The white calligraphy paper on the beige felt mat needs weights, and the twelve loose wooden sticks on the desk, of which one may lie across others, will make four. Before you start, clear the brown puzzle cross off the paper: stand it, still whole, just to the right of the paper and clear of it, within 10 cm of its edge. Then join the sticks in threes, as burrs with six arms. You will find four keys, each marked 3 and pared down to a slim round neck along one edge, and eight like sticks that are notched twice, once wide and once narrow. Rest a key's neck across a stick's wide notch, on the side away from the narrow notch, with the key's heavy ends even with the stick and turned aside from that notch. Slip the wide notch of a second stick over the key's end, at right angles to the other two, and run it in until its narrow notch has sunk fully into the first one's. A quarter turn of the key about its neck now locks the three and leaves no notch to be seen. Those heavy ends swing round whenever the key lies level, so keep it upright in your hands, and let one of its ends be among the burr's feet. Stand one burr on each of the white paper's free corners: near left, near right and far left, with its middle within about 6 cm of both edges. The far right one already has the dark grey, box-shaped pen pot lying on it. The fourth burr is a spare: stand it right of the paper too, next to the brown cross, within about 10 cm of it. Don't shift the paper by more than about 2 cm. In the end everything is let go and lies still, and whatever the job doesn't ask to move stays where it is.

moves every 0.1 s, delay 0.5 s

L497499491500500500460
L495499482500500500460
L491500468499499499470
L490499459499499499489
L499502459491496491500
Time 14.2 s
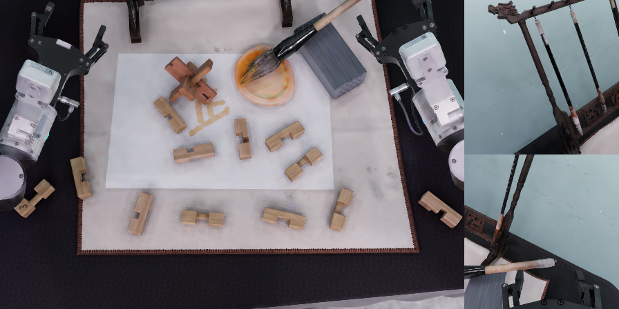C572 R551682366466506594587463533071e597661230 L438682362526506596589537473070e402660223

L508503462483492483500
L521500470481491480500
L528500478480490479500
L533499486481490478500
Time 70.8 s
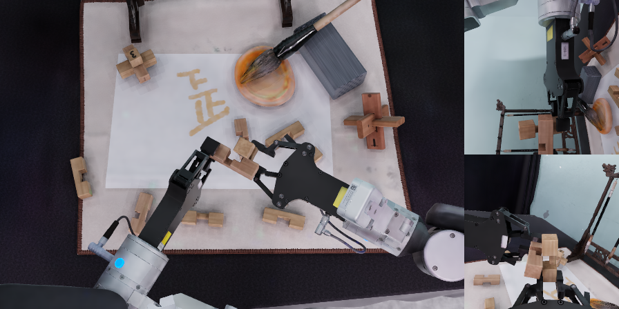C572 R501674308413501549548478585018e616627249 L490669308550499586501600500017e389631250

R497502496492500507490
R497502496493500507490
R495502494493499507490
R495501494493499507490
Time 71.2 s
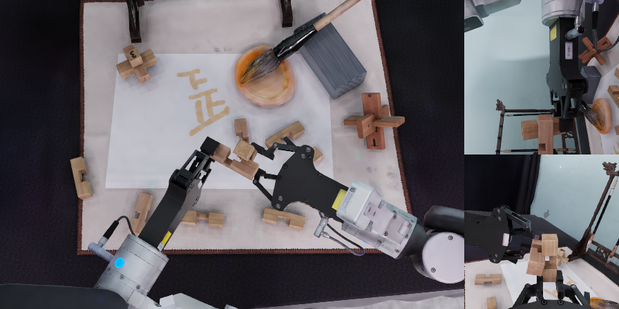C572 R501676308413500549548481585018e616628249 L490669308550499586500600500017e389631250

R496500494495499504490
R498500495
R499499495499500498490
R500499495498500496490
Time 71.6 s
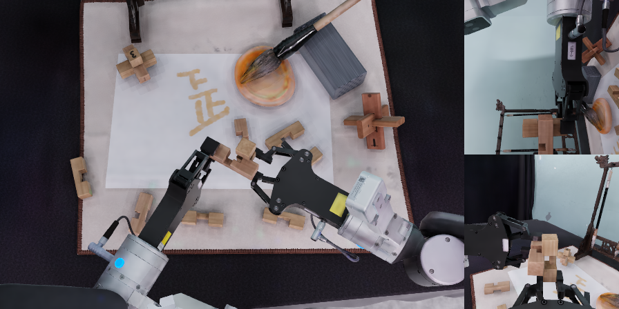C572 R500676307413497550550496587018e615630249 L490669309550499586500600500017e389631250

R499498494498500497490
R499498495
R499498497
hold
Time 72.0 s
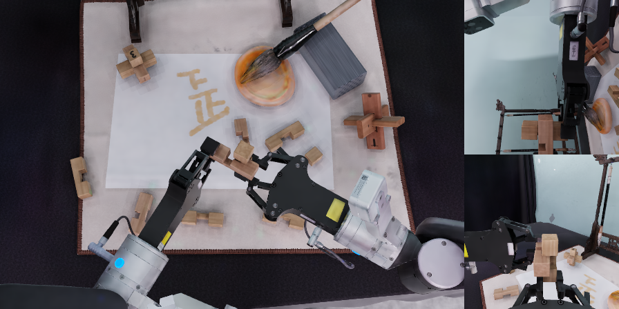C572 R499676305413496549549503587018e615631249 L490669308550499586500600500017e389631250

hold
hold
R500500500500500500516
R500500500500500500516
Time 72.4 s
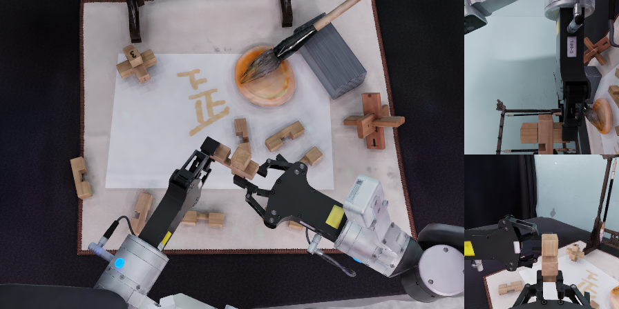C572 R498676302413500550550503587018e616629248 L490668308550499586501600501017e389631250

R500500500500500500513
hold
hold
hold
hold
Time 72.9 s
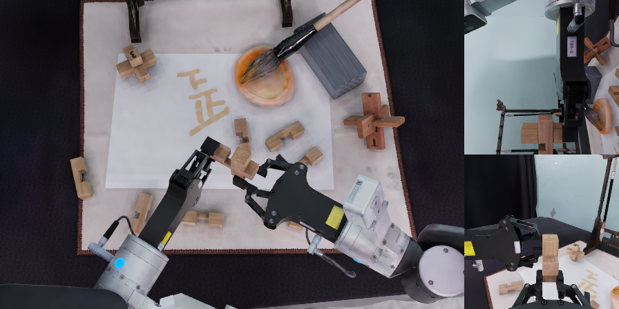C572 R498676302413500550550503587024e616629248 L490668308550499586501600501017e389631250

R508500495
R517500490
R528508486499497496500
R535515483497495492500
R542526487496492487500 L502503501500503500490
R544534488494489482500 L505506503500507500490
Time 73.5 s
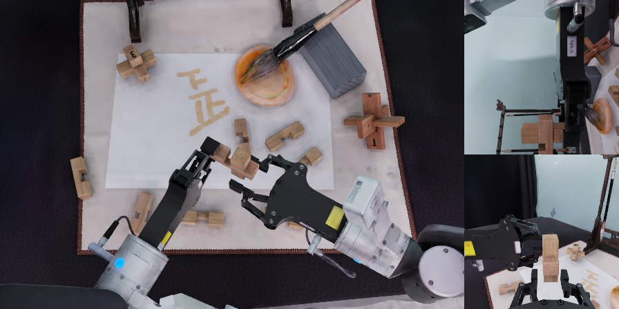C572 R499676302413500550549503587032e617628247 L490668308550499586501600501017e389631250

R545537492494489480500 L505507503500512501490
R543536493495489482500 L504506503500515501490
R534534496496491486500 L503506505501520501490
R527532498497493489500 L505507505501525501490
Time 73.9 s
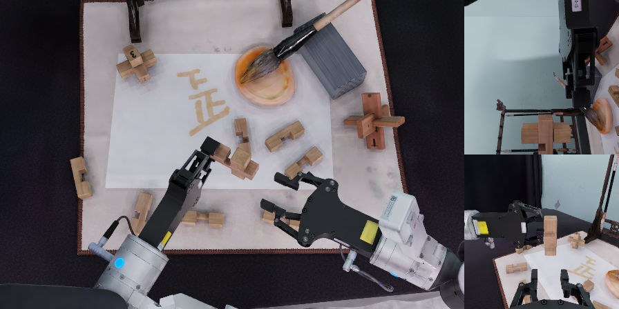C572 R512682294409511541541502591032e622621240 L491669309552499585501600500017e389629250

R510526500499496494500 L504509507501529501490
R496522502 L505510507501531501490
R493512499 L505510509502530501490e517499522
R497505498 L507509508501529501490e525505526
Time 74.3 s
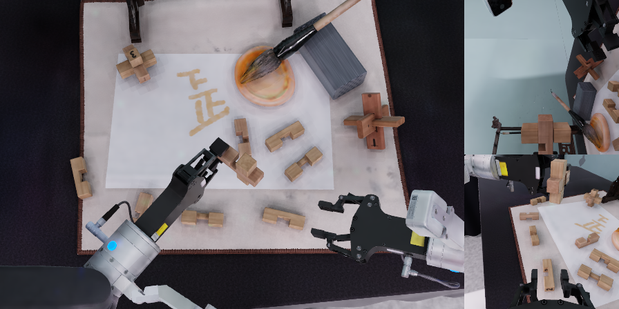C572 R527695290410534526528501596032e625615237 L494671309568500574501600499017e388625251

L506508508501523500490
L506506506501520500490
L506507504500514500490
L506507505501508501490
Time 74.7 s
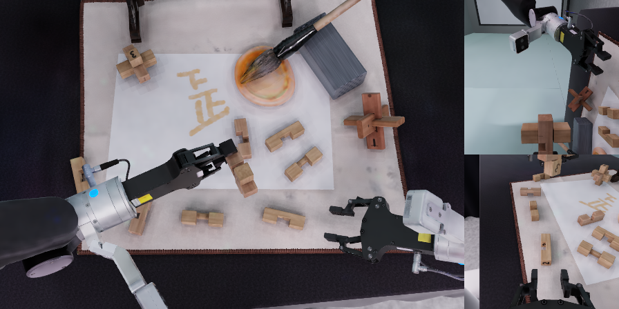C572 R530705291412542521523500597032e624616239 L496675309593500537501600499017e390619257

L504506501500504501490
L502503499
L501501498
hold
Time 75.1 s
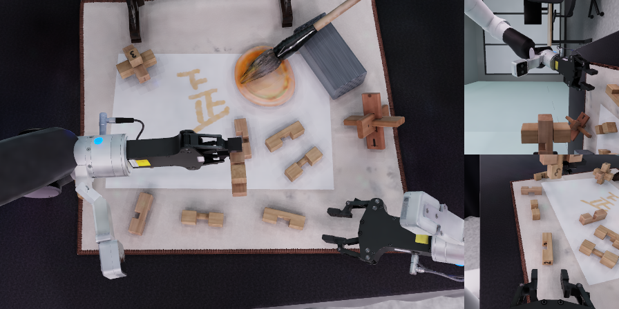C572 R530705290412542521523500597032e624617240 L499678311600499505501600499017e400621266

hold
hold
hold
hold
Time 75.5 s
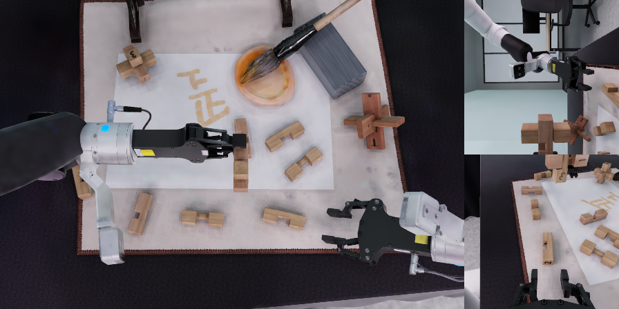C572 R530706290412542521523500597032e623617240 L500679312600500500500600499017e404622269

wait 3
R492503502
R485506505
R481507505
R482508504
R485507503
R487507503
R491505503
R494503501
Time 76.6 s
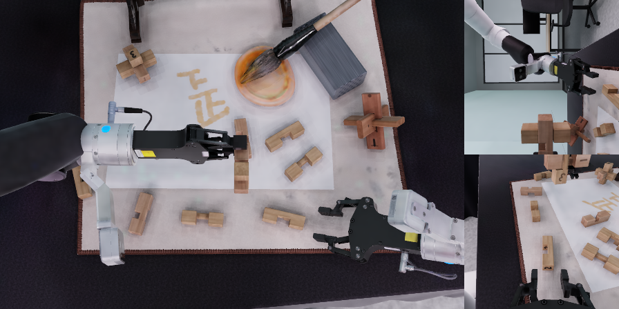C572 R526707291412542521523500597032e622619242 L500679312600500499500600499017e404622269

R498502501500501499468
R499501501500501499468
R499500500500500500481 Le497504497
R500500500500500500484 Le497504497
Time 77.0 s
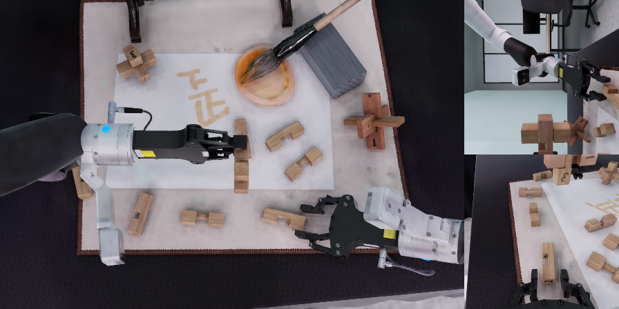C572 R520710293411541521523501597032e620623246 L500679312600500499500600499017e404622269

R500493500500500500484 L498500502
R500486500500500500484
R501473504500499501490
R502465505
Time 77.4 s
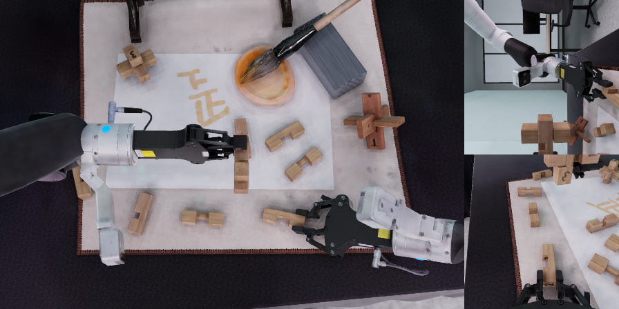C572 R519711293412542521524501597018e619623246 L500679312600500499500600499017e404622269

R505455511499496504490
R506449514497492507490
R510445522498491507490
R511443523498490507490
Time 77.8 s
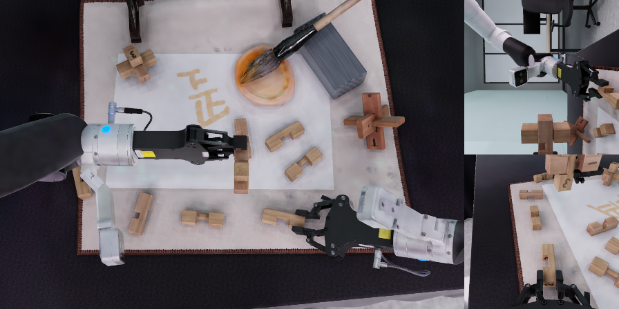C572 R519707292412542520523502597018e620621245 L500679312600500499500600499017e404623268

R511447523498491507490 L508500500
R509452522498493506490e498498505 L516500500
R507463518499495504490e498500504 L528498499
R506471516500497503490 L535498498
